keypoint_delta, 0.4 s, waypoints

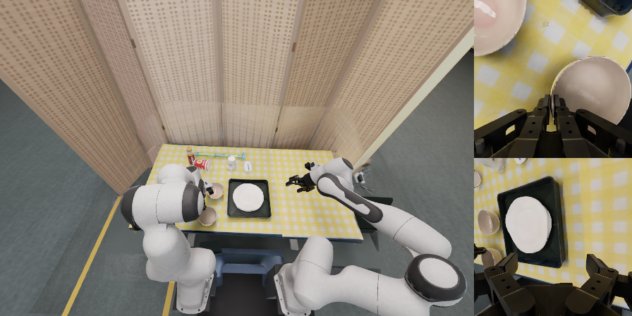R 339 929 532, -53 84 9, 83 54 -14, 85. L -189 1086 478, 10 98 -19, 47 -22 -85, 5. Camera 1151, 1 78 63, 100 -2 0

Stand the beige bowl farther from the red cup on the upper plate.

R500500500500500500500500500 L501427501497500503502498495
